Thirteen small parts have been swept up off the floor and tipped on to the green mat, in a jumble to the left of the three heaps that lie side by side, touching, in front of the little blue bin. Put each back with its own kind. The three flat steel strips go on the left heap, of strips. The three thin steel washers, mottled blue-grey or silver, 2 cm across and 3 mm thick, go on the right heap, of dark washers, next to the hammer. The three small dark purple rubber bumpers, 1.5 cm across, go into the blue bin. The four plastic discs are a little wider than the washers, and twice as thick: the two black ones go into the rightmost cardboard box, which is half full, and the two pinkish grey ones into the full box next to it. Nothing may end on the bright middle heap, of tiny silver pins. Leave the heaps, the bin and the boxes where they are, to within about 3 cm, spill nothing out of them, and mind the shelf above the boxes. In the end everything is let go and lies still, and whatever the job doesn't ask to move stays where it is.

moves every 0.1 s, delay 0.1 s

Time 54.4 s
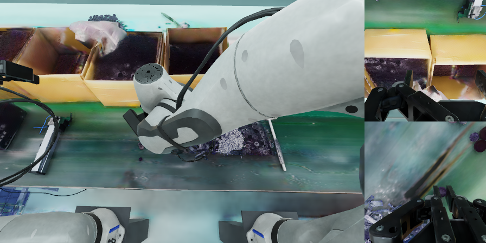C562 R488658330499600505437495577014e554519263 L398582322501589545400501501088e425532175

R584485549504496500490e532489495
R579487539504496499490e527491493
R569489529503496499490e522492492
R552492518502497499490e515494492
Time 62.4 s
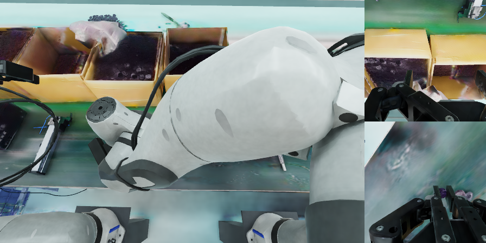C562 R458663300500600500441500581014e541523258 L398582322501589545400501501088e425532175

R550490557502497501490e526490509
R564488564503497501490e532489508
R574487565503496502490e535488506
R584487560504495501490e536488502
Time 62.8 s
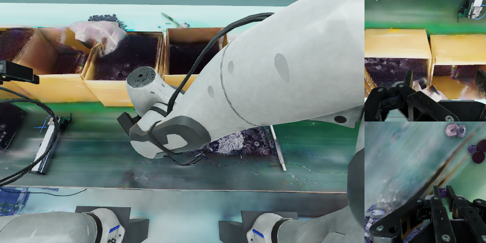C562 R489657330498600506437495577014e554519261 L398582322501589545400501501088e425532175

R588487552504496500490e535488498
R587487542504496499490e531489494
R581489532503496499490e527491492
R569492522502497499490e521493492
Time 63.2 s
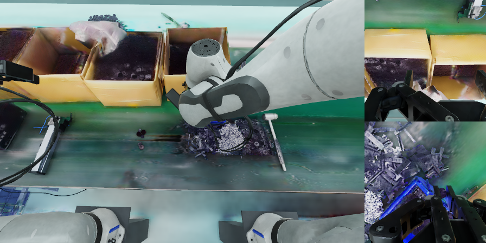C562 R521653346499599510433492573014e564515260 L398582322501589545400501501088e425532175

R552494513502498499490e515495493
R528497506e508497495
R509498501e502499498
hold
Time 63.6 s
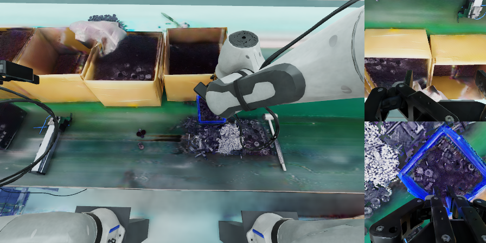C562 R536651350500599512431491572014e570514258 L398582322501589545400501501088e425532175

hold
hold
hold
hold
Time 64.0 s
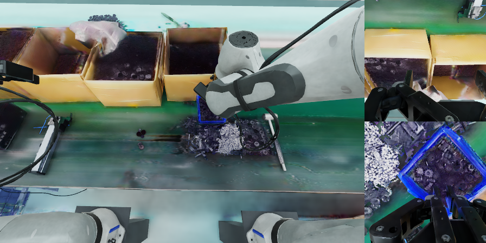C562 R536651350500599512431491572014e569514258 L398582322501589545400501501088e425532175

R500515500
R500530500
R499536502
R499519503501500500517
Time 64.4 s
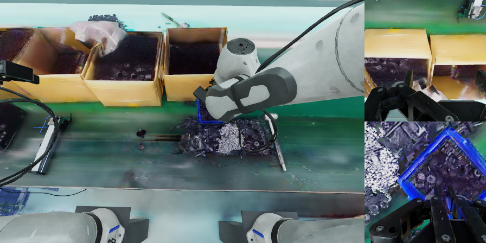C562 R536661349500599512431491572014e569516262 L398582322501589545400501501088e425532175

R500500502501500499517
R500495500500500499517
R501500499500500500509
R501478500
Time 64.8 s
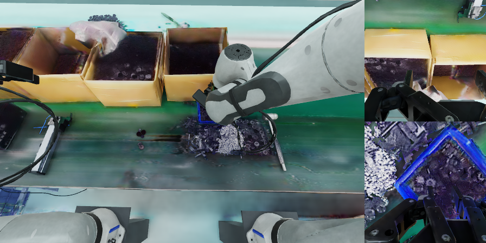C562 R536661350500599512431491572031e569516262 L398582322501589545400501501088e425532175

R500454500
R500460498
R499487496
R500510500
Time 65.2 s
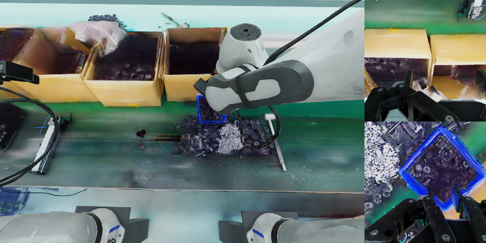C562 R536648349500599512431491572031e570513254 L398582322501589545400501501088e425532175

R500505502
R501497501
hold
hold
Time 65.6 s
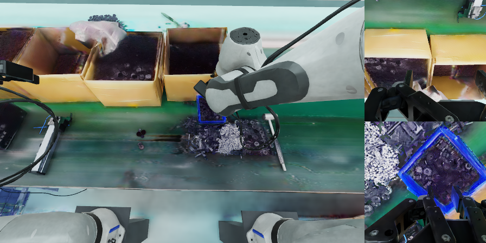C562 R536649350500599512431491572031e570513256 L398582322501589545400501501088e425532175

hold
R490502499499495499500e497502504
R464507497498482497500e491506513
R428514490496467496500e481512524
R400520480495455495500e472519532
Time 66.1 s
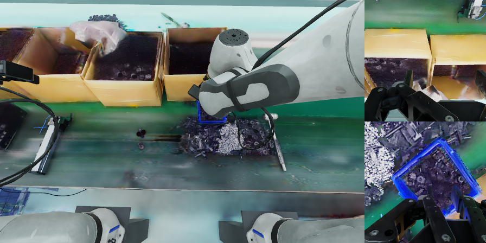C562 R515653346501600509409497542031e563517262 L398582322501589545400501501088e425532175

R386522468494447495500e466524533
R383521456495445496500e463527530
R389519446495448498500e462529525
R406515444496455499500e466527519
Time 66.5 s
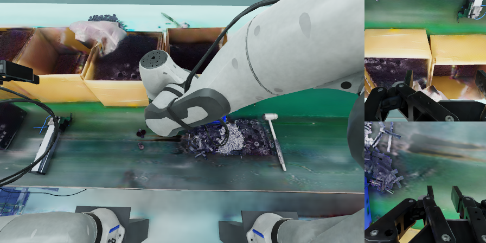C562 R472661328501600503404502472031e552525271 L398582322501589545400501501088e425532175

R430510453496465500500e473523513
R459505472498480500500e484515507
R487502492499493500500e495506503
hold
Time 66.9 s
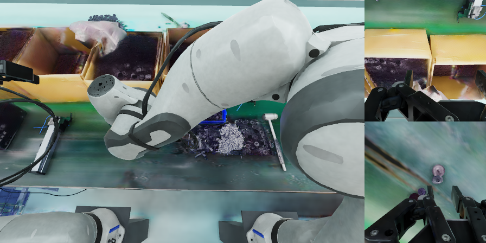C562 R452664314500600500419500442031e543532276 L398582322501589545400501501088e425532175

R501499501
R500499499
hold
hold
